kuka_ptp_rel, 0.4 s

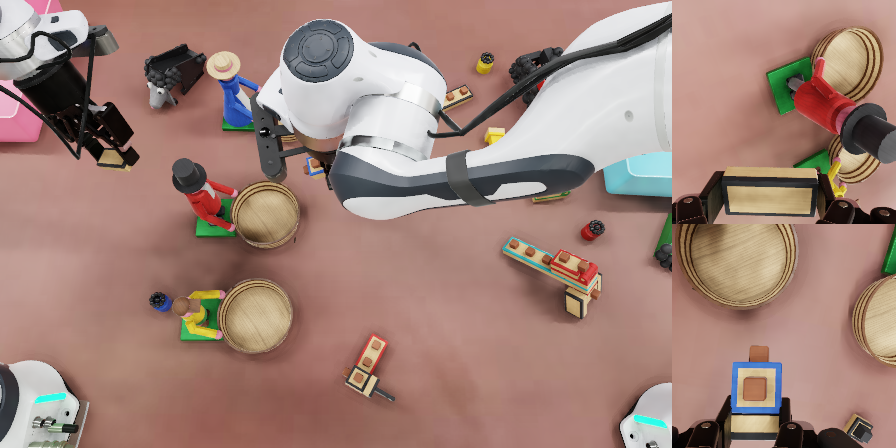R joints 33 32 28 -99 -30 130 -27, 392 38 157, 18 1 -98, 95 24 18, 32. L joints -10 -8 -3 -141 -25 116 21, 364 366 208, -31 -32 -90, -26 -88 40, 64. Camera -4 -1 896, 36 3 -93, 3 -100 -2

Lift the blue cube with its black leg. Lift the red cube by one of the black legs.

R: PTP_REL {A1 -3.03, A2 -2.79, A3 1.45, A4 -3.34, A5 3.63, A6 7.23, A7 1.77}
R: GRIP(0.0)
L: PTP_REL {A1 0.05, A2 -3.12, A3 2.04, A4 1.70, A5 -5.28, A6 -7.14, A7 2.98}
L: GRIP(23.0)
